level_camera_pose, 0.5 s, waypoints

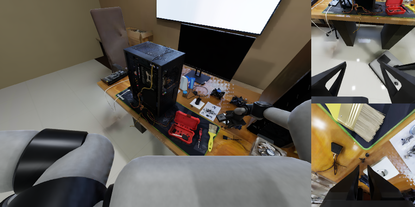R 467 602 387, 1 100 0, -7 0 100, 20. L -336 546 139, 48 61 63, 79 0 -61, 89. Base. Camera 634, 0 72 70, 100 0 0
R617651347501600500493500600020 L416637285548561563579500439089 B500500500

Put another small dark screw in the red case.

R617656347500600499493501600021 L416637285548561563579500439090
